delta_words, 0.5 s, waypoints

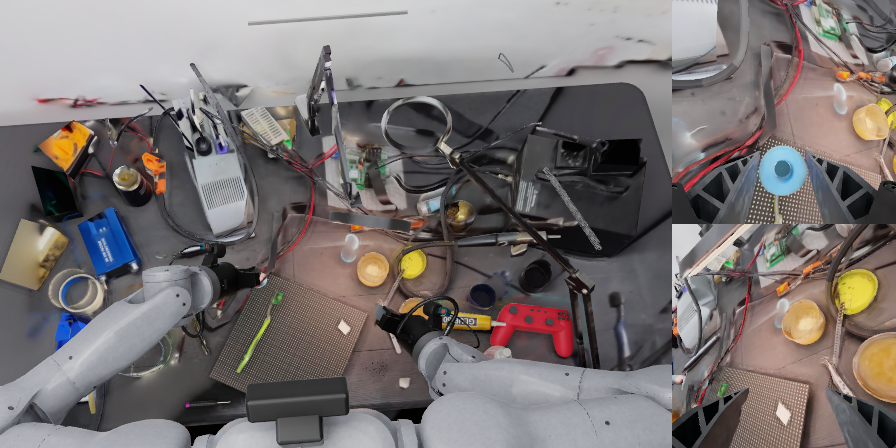R 101 1200 321, -38 69 62, 81 57 -13, 55. L -176 1220 404, 42 80 43, 90 -41 -13, 34. Camera 1335, 0 92 39, 100 0 0

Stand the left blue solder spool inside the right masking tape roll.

R left 62 up 30 away 2 tipnear 5 ccw 2 tipleft 26 open 1 L right 47 up 33 near 31 tipnear 5 ccw 7 tipright 24 close 34
